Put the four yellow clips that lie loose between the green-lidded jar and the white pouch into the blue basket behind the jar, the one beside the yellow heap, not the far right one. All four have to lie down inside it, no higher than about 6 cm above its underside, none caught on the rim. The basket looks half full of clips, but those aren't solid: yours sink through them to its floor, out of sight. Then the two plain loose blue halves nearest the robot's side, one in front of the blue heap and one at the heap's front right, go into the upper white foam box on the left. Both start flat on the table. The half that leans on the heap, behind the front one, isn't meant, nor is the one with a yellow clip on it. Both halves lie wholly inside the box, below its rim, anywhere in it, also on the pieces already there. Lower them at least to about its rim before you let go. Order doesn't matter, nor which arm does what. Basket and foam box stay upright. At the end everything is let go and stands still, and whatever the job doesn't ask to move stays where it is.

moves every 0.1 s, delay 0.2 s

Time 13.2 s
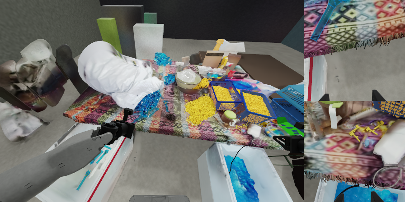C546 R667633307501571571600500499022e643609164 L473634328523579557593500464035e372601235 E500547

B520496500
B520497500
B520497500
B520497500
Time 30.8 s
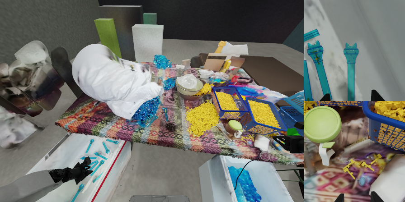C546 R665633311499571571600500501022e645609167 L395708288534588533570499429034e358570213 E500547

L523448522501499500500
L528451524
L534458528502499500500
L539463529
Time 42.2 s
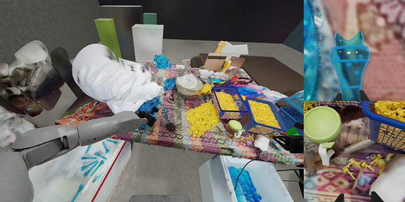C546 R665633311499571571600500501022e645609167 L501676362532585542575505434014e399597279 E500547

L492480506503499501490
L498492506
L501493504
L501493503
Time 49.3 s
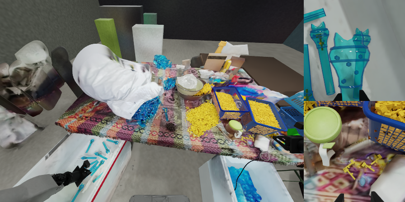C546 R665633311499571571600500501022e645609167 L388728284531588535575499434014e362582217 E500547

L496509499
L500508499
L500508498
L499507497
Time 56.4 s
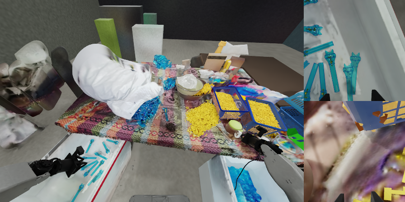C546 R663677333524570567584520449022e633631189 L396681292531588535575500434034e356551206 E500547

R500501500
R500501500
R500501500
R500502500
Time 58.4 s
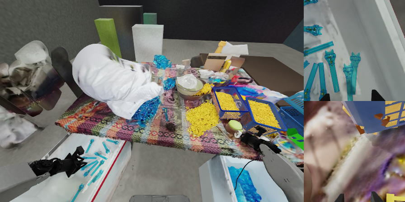C546 R664678334525569568584520449022e633631190 L396681292531588535575500434034e356551206 E500547

hold
R500501499500500500478
R500501499500500500478
R498500499500500500491
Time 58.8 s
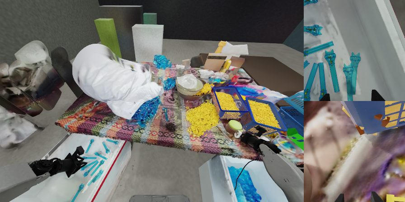C546 R664678334526569568584519449010e633631190 L396681292531588535575500434034e356551206 E500547

R499500500500500500491
R498499500501500500491
R498491498
R497482496
R494472490500499500491
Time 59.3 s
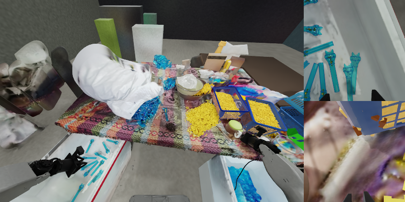C546 R664678334526568568584519449010e633631189 L396681292531588535575500434034e356551206 E500547

R493464487
R490460485498496498491
R489458485497493498491
R492457487497492497491
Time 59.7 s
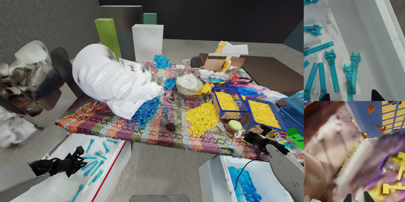C546 R661666330524570568585518451010e635628185 L396681292531588535575500434034e356551206 E500547

R496455489497493496491e532466488
R496473494498496497491e525473493
R499488497499498497491e514484496
R501496499
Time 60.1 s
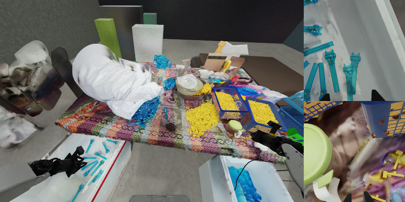C546 R658652325520572567590514458010e640623181 L396681292531588535575500434034e356551206 E500547

hold
R501498499
R501497500
R501498500
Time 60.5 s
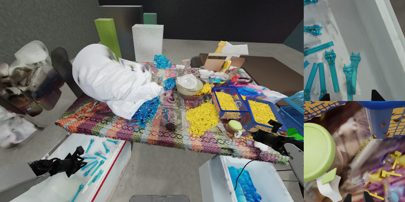C546 R658651325520572566590513458010e644619183 L396681292531588535575500434034e356551206 E500547

R500498500
R500498500
hold
R496492513499497499491
R491485525497494498491
R491478533498493497491e535472534
R494472536499493497491e541462536
R495475536497492496491e541458539
R492476539496491496491e537459545
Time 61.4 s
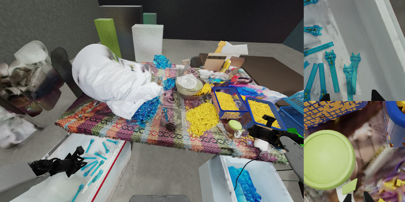C546 R654647333517574565593510464010e650614190 L396681292531588535575500434034e356551206 E500547

R497477530499494497491e529464533
R500475531499495496491e526463535
R497478533497495496491
R494476538497494497491
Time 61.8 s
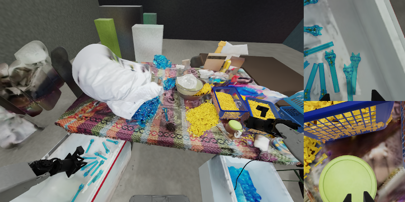C546 R651643344514576563596506472010e661602203 L396681292531588535575500434034e356551206 E500547

R499477529500496498491e516468532
R500479534499496498491e514468537
R502478539497495497491e508477543
R502474548497495497491e499492550
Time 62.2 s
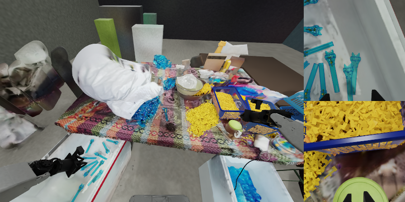C546 R648640352511579561598503478010e665595213 L396681292531588535575500434034e356551206 E500547

R500479540498496498491e500490542
R502481547497496499491e494497549
R505482555496497499491e489503557
R507482563495497499491e483507565
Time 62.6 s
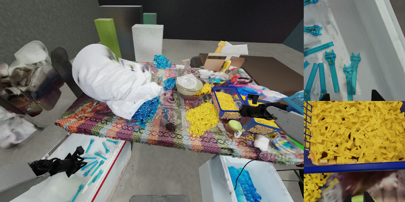C546 R647638359511580559598501481010e666592222 L396681292531588535575500434034e356551206 E500547

R506484556496498500491e487501557
R505493560496498500491e483504562
R507500564495498500491e479505566
R509505569495499500491e475505571
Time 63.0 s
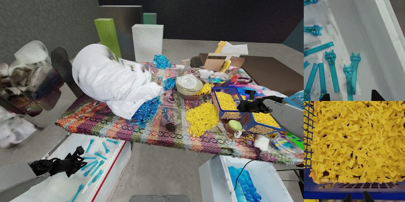C546 R649638367510582557598501482010e664593230 L396681292531588535575500434034e356551206 E500547

R509515569496499500491e473505570
R508524568496499500491e472504569
R508531567497499500491e470503568
R506524556e476498558
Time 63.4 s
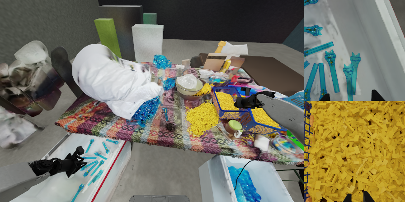C546 R651642378509583555598501482010e660595241 L396681292531588535575500434034e356551206 E500547

R506529551e477498553
R506531547e476499548
R507532541e477500542
R505523531e483499532
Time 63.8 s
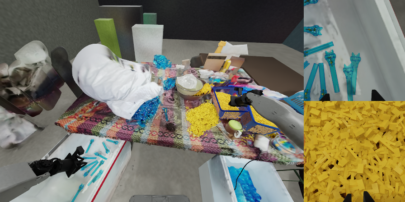C546 R652653389508585552599500484010e655596252 L396681292531588535575500434034e356551206 E500547

R502513522e487498522
R502506515
R506504511
R505506507
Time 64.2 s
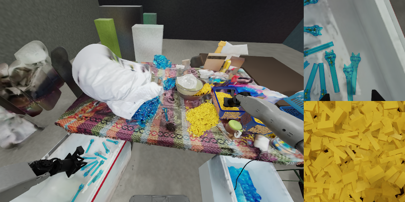C546 R651663397508585552599501484010e649597262 L396681292531588535575500434034e356551206 E500547

R502506506
R499505506e498494508
R499503506e499492508
R503498507
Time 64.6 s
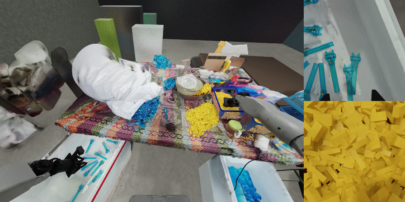C546 R653667399509585552599499484010e647598264 L396681292531588535575500434034e356551206 E500547

R505496508
R504499506
R502499503
R499498502
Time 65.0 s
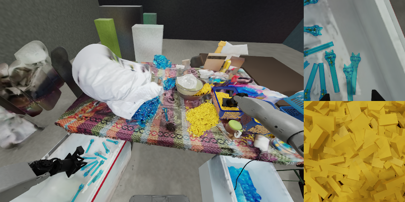C546 R654668400509585552599500483010e647597266 L396681292531588535575500434034e356551206 E500547

R500497502
R501497502
R500496502
R500497501
R501498500
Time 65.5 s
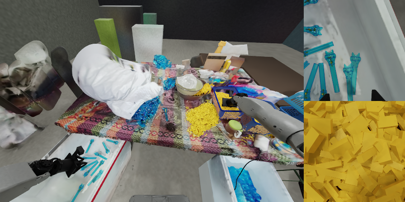C546 R654668401509585552599500483010e646597267 L396681292531588535575500434034e356551206 E500547

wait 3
R500499500500500500514
R500499500500500500513
R500499500500500500511
hold
